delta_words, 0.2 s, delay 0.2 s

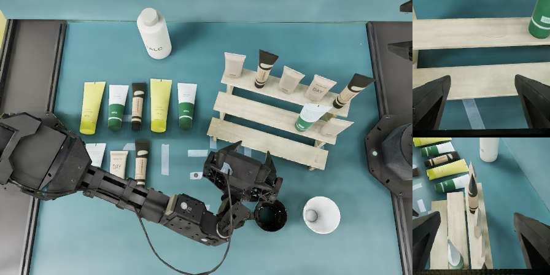R 257 374 258, -79 50 35, 41 0 91, 62. L 82 652 154, 38 45 81, 92 -8 -39, 56. Camera 778, -3 96 27, 100 3 0

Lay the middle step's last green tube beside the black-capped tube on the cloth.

R right 0 tipaway 0 L right 50 up 28 away 2 tipaway 12 cw 3 tipright 4 open 1
